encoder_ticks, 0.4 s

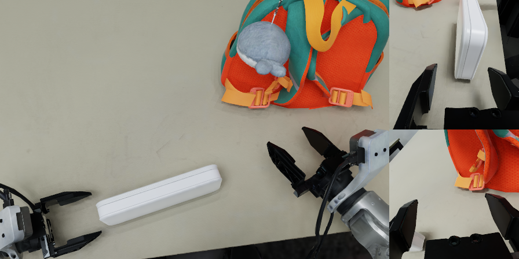R joints 2 -41 -8 -26 64 32 10, 296 -130 113, 81 56 -19, 44 -79 -43, 79. L joints -6 55 -26 34 -59 -40 -83, 195 191 48, 32 -93 -19, -94 -33 2, 61. Camera 100 22 681, 35 0 -93, -1 -100 0
2074,1586,1955,1750,2779,2407,2167,79,1977,2674,1755,2430,1373,1591,1101,61

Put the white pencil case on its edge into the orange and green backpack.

2081,1672,2012,1789,2518,2198,2161,80,1981,2679,1746,2427,1362,1585,1109,62
